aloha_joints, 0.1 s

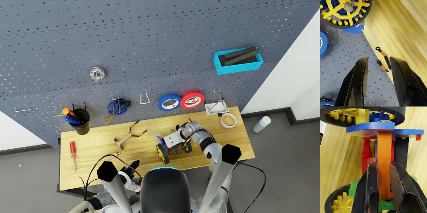R joints -68 -34 64 42 4 -12 60, 308 -64 108, -6 44 -90, 90 42 14, 13. L joints -4 60 -49 -12 64 10 7, 221 106 94, 69 -53 -49, -25 46 -85, 26. Camera 6 17 1128, 43 -3 -90, -4 -100 1
[-0.076, 1.040, -0.855, -0.208, 1.124, 0.170, 0.116, 0.31, -1.178, -0.586, 1.119, 0.729, 0.072, -0.203, 1.056, 0.16]

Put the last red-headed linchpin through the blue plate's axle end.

[-0.062, 1.166, -0.806, -0.347, 1.035, 0.211, -0.129, 0.32, -1.178, -0.586, 1.119, 0.729, 0.073, -0.203, 1.056, 0.00]
